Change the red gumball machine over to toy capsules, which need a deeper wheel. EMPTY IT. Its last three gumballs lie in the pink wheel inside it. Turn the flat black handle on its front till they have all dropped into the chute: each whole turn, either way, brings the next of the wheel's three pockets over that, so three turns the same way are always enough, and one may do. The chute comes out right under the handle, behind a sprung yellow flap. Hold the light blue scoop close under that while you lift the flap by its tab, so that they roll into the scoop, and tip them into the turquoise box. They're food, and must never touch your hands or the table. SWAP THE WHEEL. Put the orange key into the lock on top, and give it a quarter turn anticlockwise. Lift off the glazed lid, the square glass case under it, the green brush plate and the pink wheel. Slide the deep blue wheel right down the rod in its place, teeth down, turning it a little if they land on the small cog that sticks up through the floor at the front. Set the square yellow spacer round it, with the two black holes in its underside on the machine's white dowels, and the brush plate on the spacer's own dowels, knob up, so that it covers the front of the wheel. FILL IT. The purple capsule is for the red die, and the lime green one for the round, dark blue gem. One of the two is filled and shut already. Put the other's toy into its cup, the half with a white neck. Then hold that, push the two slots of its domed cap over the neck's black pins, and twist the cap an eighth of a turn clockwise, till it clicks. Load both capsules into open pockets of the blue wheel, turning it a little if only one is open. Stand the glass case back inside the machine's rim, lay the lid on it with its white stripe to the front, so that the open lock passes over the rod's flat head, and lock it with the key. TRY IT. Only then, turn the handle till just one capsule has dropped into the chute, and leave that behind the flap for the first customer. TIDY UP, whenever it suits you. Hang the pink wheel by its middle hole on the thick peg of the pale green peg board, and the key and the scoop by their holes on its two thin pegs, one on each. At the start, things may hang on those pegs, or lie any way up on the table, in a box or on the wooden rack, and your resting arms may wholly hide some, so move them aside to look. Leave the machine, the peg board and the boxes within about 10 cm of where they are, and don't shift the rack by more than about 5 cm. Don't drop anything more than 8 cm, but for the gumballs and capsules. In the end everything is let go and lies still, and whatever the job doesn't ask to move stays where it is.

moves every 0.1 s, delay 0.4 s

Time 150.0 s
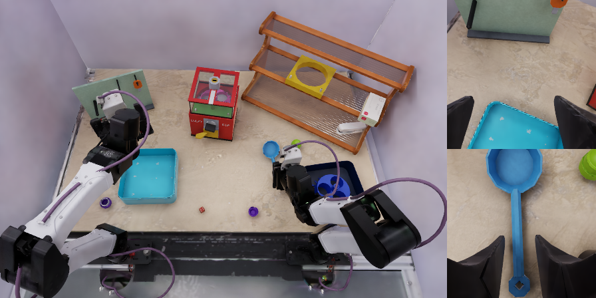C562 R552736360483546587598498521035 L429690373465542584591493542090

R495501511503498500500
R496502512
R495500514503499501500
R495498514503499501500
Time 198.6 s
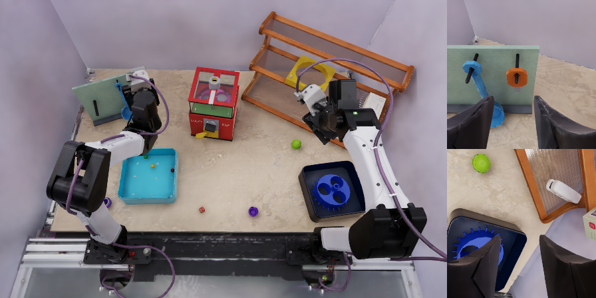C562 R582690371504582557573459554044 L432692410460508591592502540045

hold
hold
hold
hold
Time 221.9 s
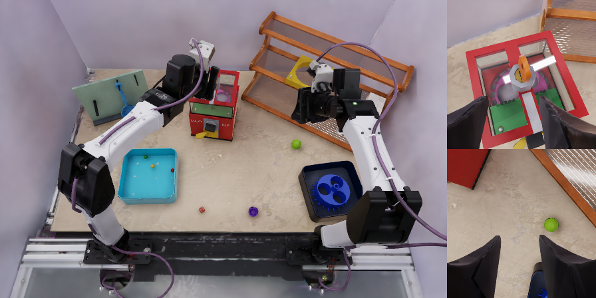C562 R567687380474573563596514523044 L492675407538538585591501459058

R517501490497510495500 L504508498
R512499494499507497500 L504508498
R509498496501505498500 L502507498
R508497497501504499500 L500504498
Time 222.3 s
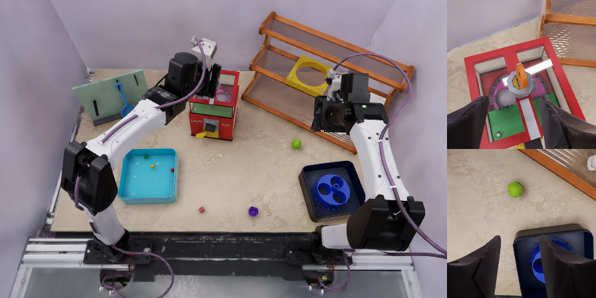C562 R579690373498582557600503499044 L492675407538537585591501459058

R507497498502503499500
R507497498502503499500
R505497498502503499500
R503498499
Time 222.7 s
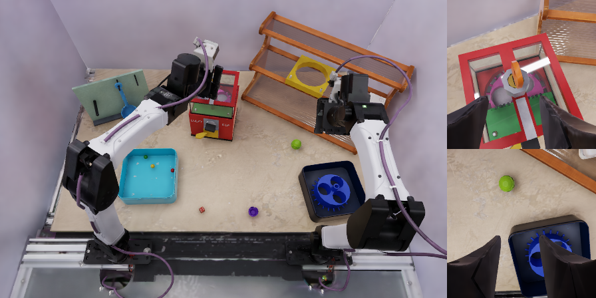C562 R580691372501583555600502496044 L494677407538539584591500459058

hold
R501504500
R500504500
R500503501
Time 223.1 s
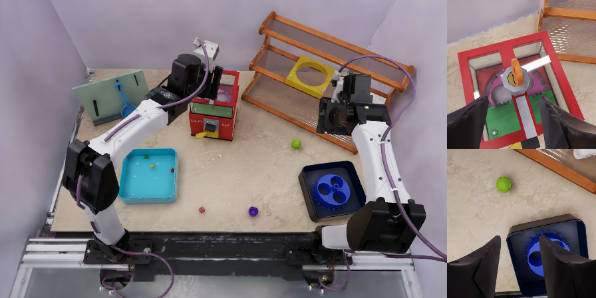C562 R582689372503582557600501493044 L493677407537540584591500459058

R500501502
R500500502
R500500502
R500501502
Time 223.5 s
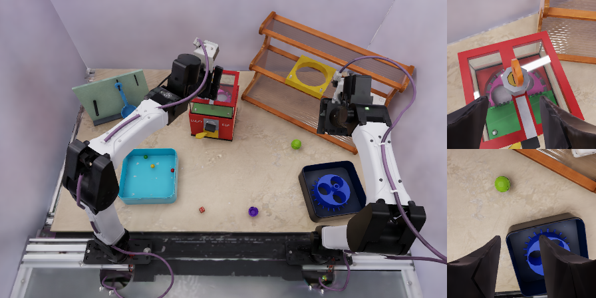C562 R582690371503583556600501493044 L493677407537540584591500459058

hold
hold
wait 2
L503505507
L506511513501501500500
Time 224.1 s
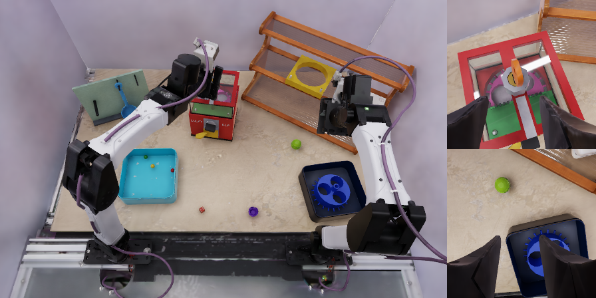C562 R582690372503582557600501493044 L493677407537540584591500459058

L508514517502502500500
L509516518
L509514517
L508508514502502499500
L508504514503502499500
L507503513503502499500
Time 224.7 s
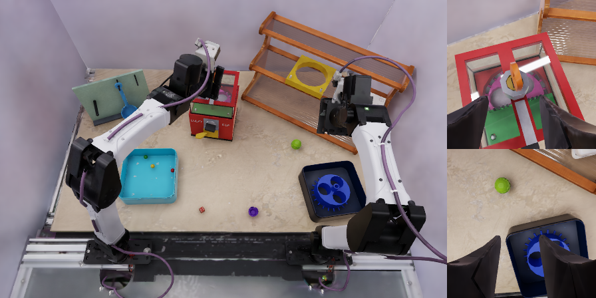C562 R582690372503582557600501493044 L495681409537540583591500459058

L506504513503502499500
L506506513502502500500
L505506512
L504504510
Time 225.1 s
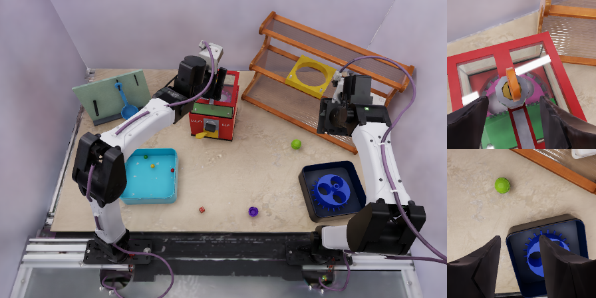C562 R582690372503582557600501493044 L496683411537540583591500459058

L502502508
L501501506
L501500506
L501501506
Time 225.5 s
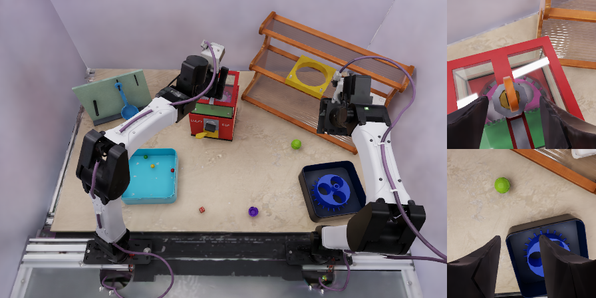C562 R582690372503582557600501493044 L498685413538540584591500459058

L501501506
L500502505
L499501503
hold
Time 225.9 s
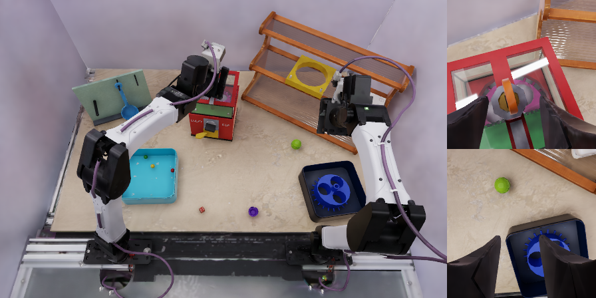C562 R582690372503582557600501493044 L498685414539539584591500458058

hold
L500499499500500500460
L500499499500500500460
L499499499500500500460
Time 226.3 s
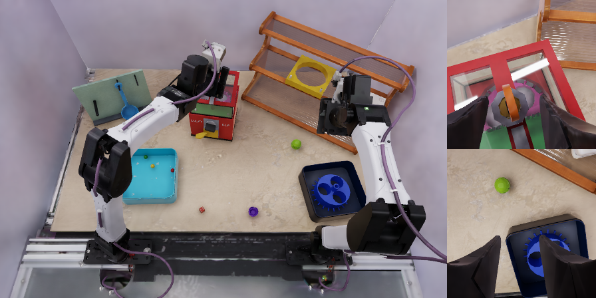C562 R582690372503582557600501493044 L498685415539539583590501457058

L501500499500500499465
L501500498500500499465
L500500499500500499465
L500497499
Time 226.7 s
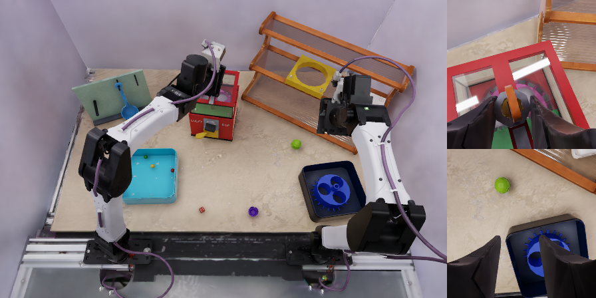C562 R582690372503582557600501493044 L498685415539539584590501457037

L500494499
L500494499
L500491499
L500488499
L500487499
L500485499
L500483499
L500484500
L500483500
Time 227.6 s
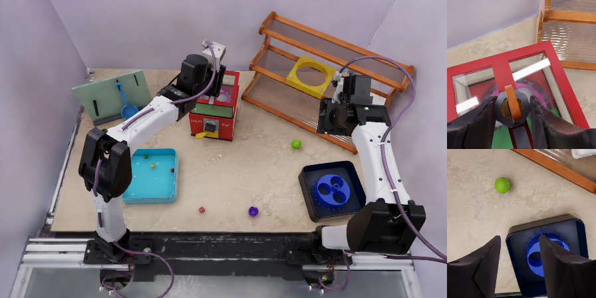C562 R582690372503582557600501493044 L498685415539539583590501457037

L500482500
L500485499
L500487499
L500490499
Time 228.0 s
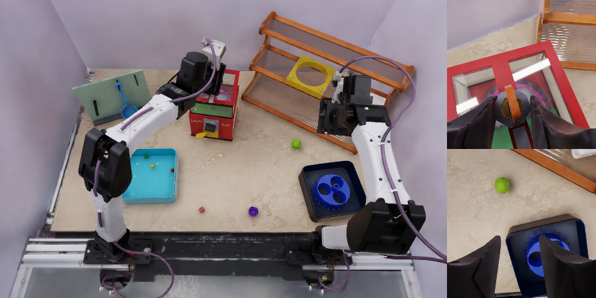C562 R582690372503582557600501493044 L498683415539539583590501457037

L500491499
L500490499
L500489500
L500490500
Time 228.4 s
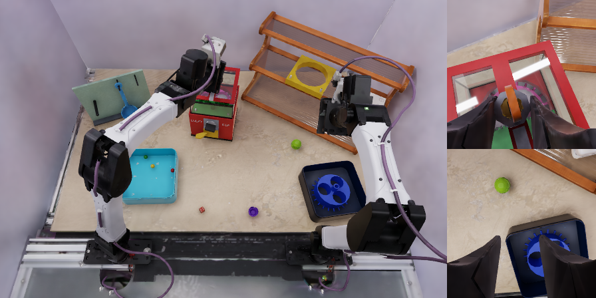C562 R582690372503582557600501493044 L498681415539539583590501457037

L500492500
L500495499
L500496499
L500496499
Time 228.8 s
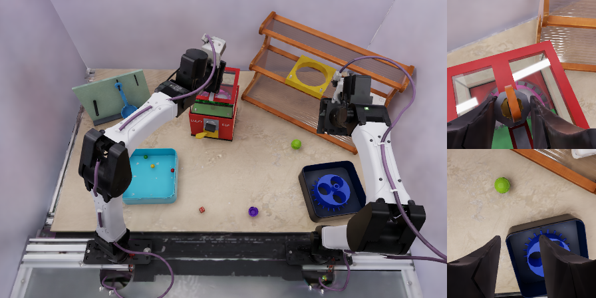C562 R582690372503582557600501493044 L498680415539539583590501457037

L500496499
L500496499
L500496499
L500496499
L500496499
L500497499
L500496499
L500497499
L500497499
L500497499
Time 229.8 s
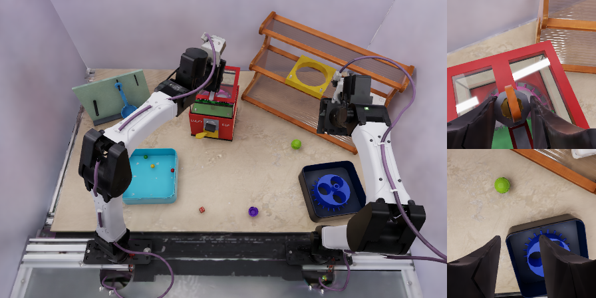C562 R582690372503582557600501493044 L498680415539539583590501457037

L500498500
hold
hold
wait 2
L498500498497500502490
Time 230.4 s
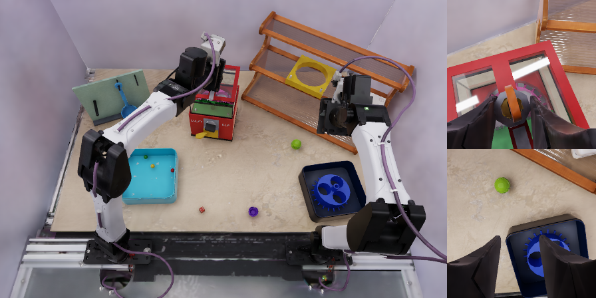C562 R582690372503582557600501493044 L498679415539538584590501457037

L497498495495500503490
L480482493497497502490
L465471492499494500490
L442470485500491500490
L425469480501488500490
L417480473501487499490
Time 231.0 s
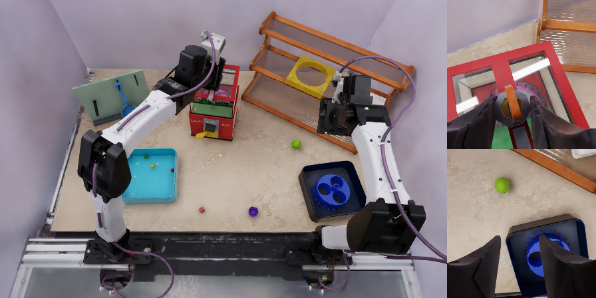C562 R582690372503582557600501493044 L498676415539539583590501457037

L419495469500488500490
L428519471500489500490
L435535476501490500490
L451558487502491499490
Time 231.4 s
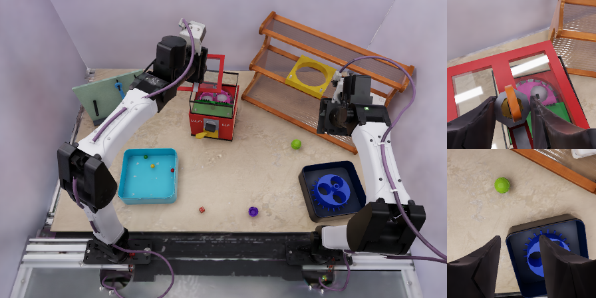C562 R582690372503582557600501493044 L478660409531533589594500467037

L463571497503493499490
L478580508504495499490
L487584516504497499490
L494583521504498499490
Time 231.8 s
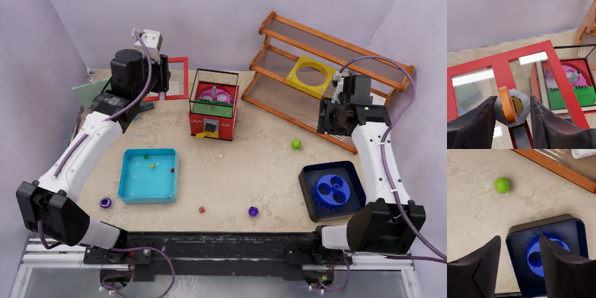C562 R582690372503582557600501493044 L457662399521531593598500479037

L499585526504498499490
L502587525502499500490
L502586522500499500490
L500574515500499500490
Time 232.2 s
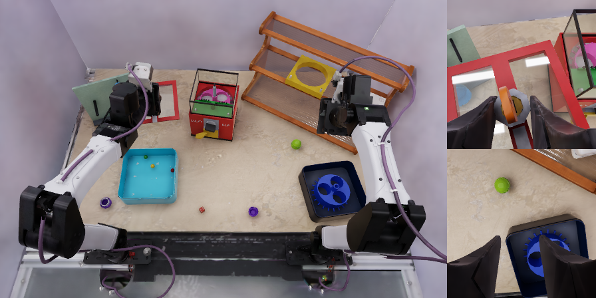C562 R582690372503582557600501493044 L449686397515532594599500485037

L499564508501499500490
L497553501500499500490
L496547497
L496540495498499500490
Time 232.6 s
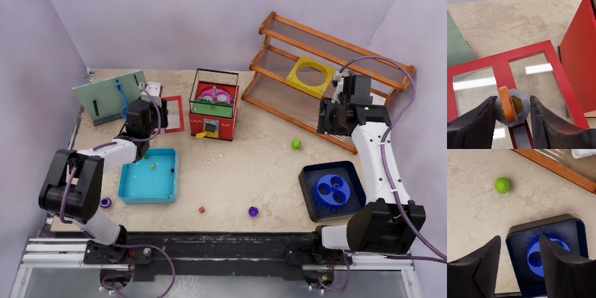C562 R582690372503582557600501493044 L450715404514535593599500485037

L495537493
L495533492496499501490
L495531491496500501490
L494528490495500501490
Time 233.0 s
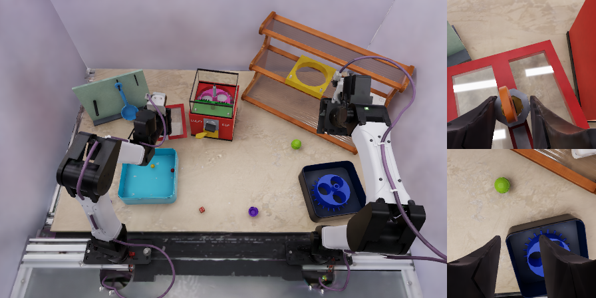C562 R582690372503582557600501493044 L450726405514535593599500485037

L494526490495499501490
L494526489495500502490
L494526489495499502490
L494526489495499502490
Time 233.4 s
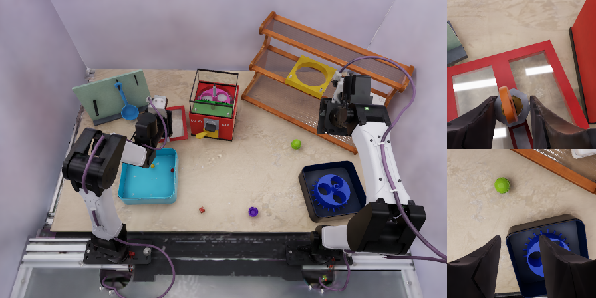C562 R582690372503582557600501493044 L451729406514534593599499485037

L494527489494500502490
L495525490494500502490
L496515494497500501490
L498504499
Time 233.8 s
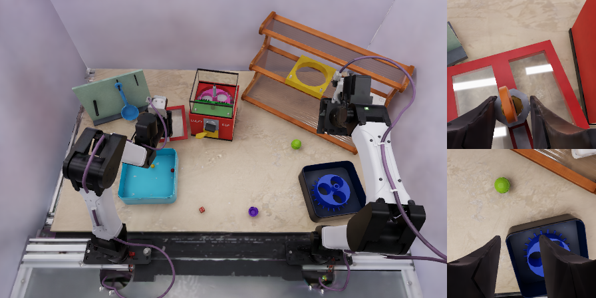C562 R582690372503582557600501493044 L451729405514533593599499485037

hold
hold
hold
hold
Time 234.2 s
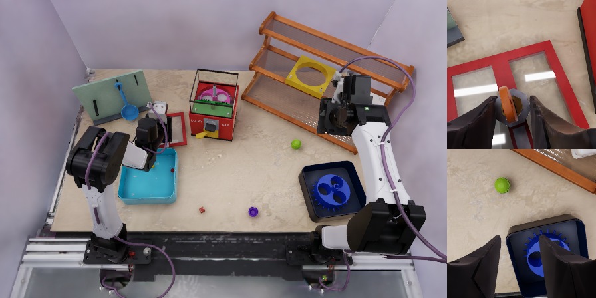C562 R582690372503582557600501493044 L449735403513538592599500486037

hold
L500501499499500500533
L501501499499500500533
L500501499499500500531
hold
L500502499
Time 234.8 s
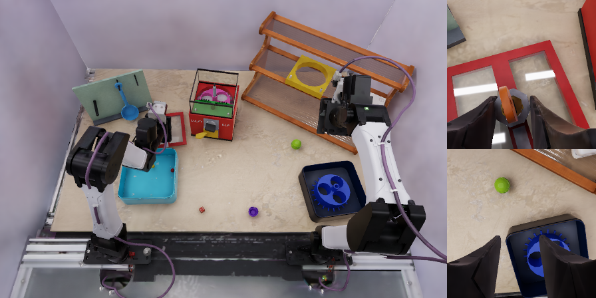C562 R582690372503582557600501493044 L449735403513537592599500486037

L500502499
L500502499
R494494508504505499500 L498500491497500501500
R489489516508510499500 L497497483496500501500
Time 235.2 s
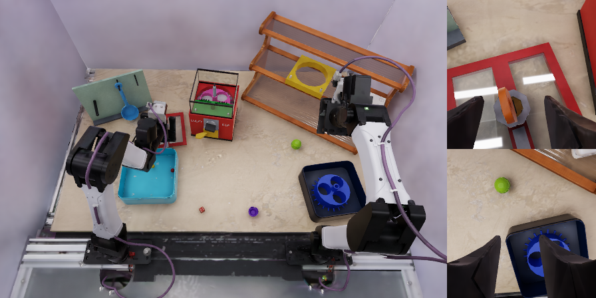C562 R582690372503582557600501493044 L449735403513537592599500486068

R467483526513510498500 L496488474497500501500
R447478535518508498500 L496476470
R434474540521507498500 L497471478502500500500
R432470543523508499500 L499475485503500500500
R434465546525509500500 L501489491
R435461547526510500500 L501501491
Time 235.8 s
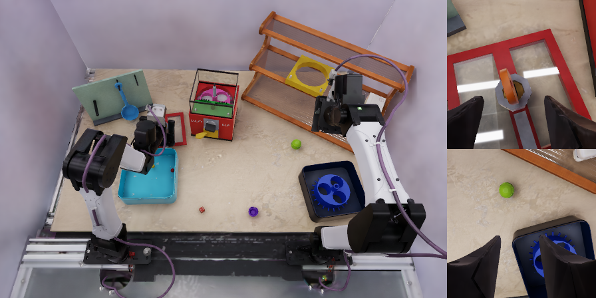C562 R576689374507580560599500489044 L448735398513540591599500486068

R434462547527510501500 L501504493
R432463546527510501500 L500502495
R431468543526509502500 L501501496
R430471541525508503500 L500500496
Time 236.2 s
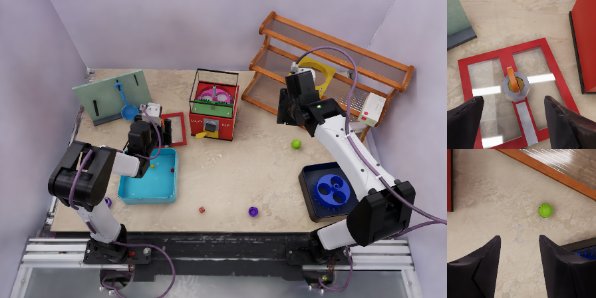C562 R552687383507571570600497492044 L447727395513536592599500486068

R440480535522506503500 L500500496
R449488530519505504500 L500499497
R469494519513505503500 L501497499
R483495513510505503500 L501497500
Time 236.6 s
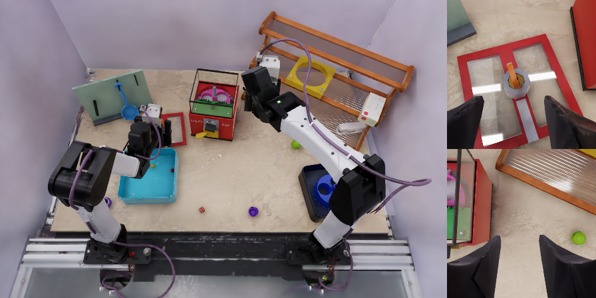C562 R529684394510557582599497491044 L447728394513537592599500486068

R493488508508505503500 L502499500
R495482506508504504500 L501500500
R496484505507504504500
R496485504506503503500
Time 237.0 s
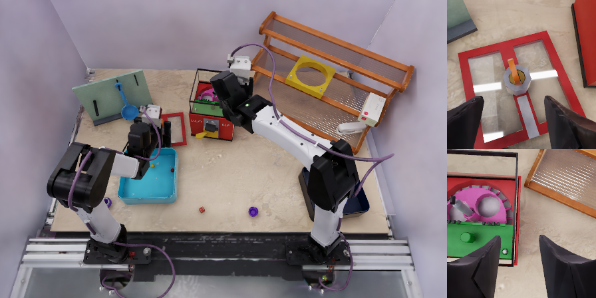C562 R513688400510549587599496491044 L447728393513538592599500486068

R497486504505503503500
R497487503505503503500
R497487503504502503500
R497489503504502502500
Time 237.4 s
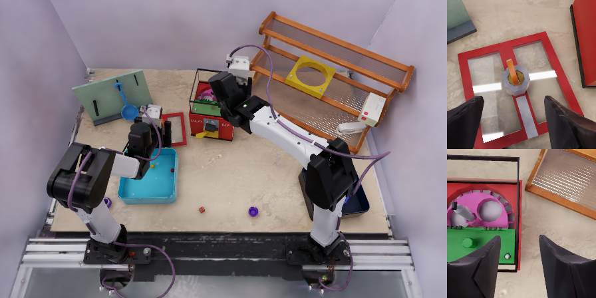C562 R513688402511546588599497489044 L447728393513538592599500486068

R497492502
R498497501
hold
R500503500
